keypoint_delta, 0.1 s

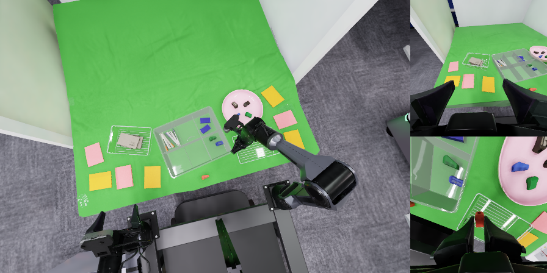R 165 793 158, 1 100 0, 68 -1 73, 18. L -283 632 -107, -18 51 84, 98 3 19, 100. Camera 884, 0 97 22, 100 0 0

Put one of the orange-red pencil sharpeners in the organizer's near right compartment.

R442495501520499507476499499 L500500500
